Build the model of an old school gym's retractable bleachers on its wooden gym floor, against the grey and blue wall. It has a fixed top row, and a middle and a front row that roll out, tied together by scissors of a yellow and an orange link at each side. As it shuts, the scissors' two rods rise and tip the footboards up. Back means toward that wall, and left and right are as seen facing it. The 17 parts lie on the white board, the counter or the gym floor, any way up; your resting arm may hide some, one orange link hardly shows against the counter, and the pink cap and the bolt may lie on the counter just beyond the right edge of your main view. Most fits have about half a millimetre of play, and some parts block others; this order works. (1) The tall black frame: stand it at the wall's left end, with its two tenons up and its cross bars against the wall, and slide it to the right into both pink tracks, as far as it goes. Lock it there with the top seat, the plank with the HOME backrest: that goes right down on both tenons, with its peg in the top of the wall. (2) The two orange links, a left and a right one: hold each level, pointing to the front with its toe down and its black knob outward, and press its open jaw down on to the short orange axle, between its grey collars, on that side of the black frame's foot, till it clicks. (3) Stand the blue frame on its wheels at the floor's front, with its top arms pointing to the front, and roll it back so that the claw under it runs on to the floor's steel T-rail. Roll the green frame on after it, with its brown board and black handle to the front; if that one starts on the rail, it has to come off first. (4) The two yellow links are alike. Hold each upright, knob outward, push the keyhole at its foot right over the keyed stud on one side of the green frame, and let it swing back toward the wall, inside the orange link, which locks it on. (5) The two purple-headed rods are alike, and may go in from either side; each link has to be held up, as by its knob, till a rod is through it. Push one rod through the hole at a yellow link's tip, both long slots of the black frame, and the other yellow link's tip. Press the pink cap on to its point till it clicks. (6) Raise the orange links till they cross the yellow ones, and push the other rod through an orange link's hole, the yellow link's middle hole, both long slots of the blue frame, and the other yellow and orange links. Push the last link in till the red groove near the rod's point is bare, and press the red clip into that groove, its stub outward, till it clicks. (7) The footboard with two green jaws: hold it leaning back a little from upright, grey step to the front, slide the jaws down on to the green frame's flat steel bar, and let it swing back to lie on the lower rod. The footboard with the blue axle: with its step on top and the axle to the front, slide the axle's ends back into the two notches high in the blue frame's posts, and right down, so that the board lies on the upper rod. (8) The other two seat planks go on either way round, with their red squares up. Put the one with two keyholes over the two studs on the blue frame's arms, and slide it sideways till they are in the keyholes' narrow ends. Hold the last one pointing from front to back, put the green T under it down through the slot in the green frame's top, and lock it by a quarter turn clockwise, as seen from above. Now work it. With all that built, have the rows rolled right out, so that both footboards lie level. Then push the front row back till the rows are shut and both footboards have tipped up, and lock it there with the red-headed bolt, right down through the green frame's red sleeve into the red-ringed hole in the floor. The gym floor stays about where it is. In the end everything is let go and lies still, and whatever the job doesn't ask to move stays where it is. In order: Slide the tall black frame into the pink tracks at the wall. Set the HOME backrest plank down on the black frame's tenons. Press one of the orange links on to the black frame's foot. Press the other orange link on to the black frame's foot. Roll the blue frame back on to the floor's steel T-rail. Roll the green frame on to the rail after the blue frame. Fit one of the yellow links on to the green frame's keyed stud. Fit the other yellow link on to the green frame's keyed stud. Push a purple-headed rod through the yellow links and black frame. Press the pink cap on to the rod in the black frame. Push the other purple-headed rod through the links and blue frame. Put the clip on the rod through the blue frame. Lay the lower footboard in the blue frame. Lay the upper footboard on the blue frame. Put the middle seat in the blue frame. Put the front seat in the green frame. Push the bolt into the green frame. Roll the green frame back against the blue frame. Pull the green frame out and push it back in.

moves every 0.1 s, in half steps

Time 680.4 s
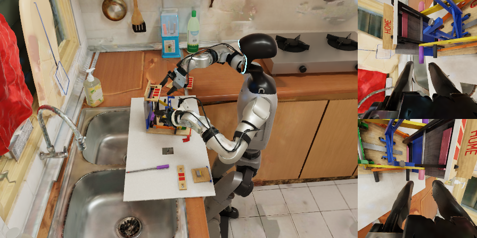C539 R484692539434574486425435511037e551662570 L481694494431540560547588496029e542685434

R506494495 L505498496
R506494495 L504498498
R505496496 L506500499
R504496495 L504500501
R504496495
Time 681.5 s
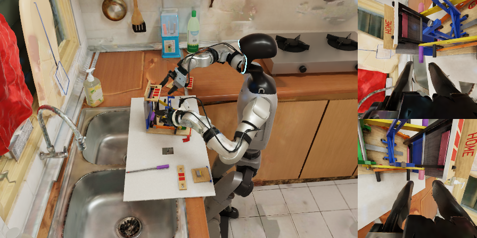C539 R485691539434574486425435511037e551662571 L481694494431540560547588496029e543684433

R500504507471492508493 L484492498528488493500
R499502512461490516495 L475488494538482489500
R495492504458488519500 L472486487540480487500
R497490500459488522500 L470486483537478487500
R500490497459490522500 L471490478537476487500
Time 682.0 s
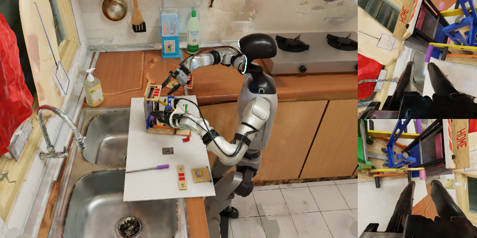C539 R485694541430560462429433524031e560669577 L477692492426530560553581525026e543689436

R501488498472494517500 L479494484524484491500
R504486495472494514500 L479496482522482491500
R504492498469494515500 L477496480524480491500
R506498502472496511500 L482498484522484491500
R507490498472496514500 L483500480522482491500
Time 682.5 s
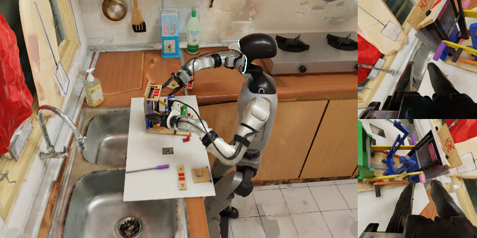C539 R486694540427544448434433535031e565674579 L473691488420526554554571546026e544693438

R510490497470498513500 L481502476522480491500
R511494498471498508500 L483502480520482490500
R511490498471498508500 L482504477520480490500
R511490498468500509500 L484506475520480490500
R511492498470500507500 L484506478519480492500
